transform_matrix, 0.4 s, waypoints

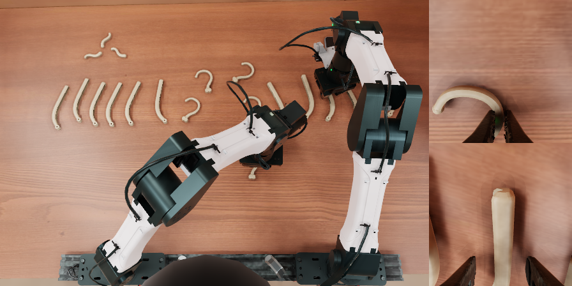R 456 -280 16, -9 -2 -100, 26 -97 0, 39. L 265 -77 15, 0 0 -100, -7 -100 0, 8. Camera 13 11 930, 31 3 -95, 0 -100 -3
right matrix: 0.962 0.258 -0.087 0.456 0.257 -0.966 -0.021 -0.280 -0.090 -0.003 -0.996 0.016; gripper: 0.039
left matrix: 0.997 -0.071 -0.002 0.265 -0.071 -0.997 0.000 -0.077 -0.002 0.000 -1.000 0.015; gripper: 0.008

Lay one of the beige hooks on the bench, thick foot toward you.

right gripper: 0.034
left matrix: 0.997 -0.072 0.001 0.266 -0.072 -0.997 0.000 -0.077 0.001 0.000 -1.000 0.015; gripper: 0.000
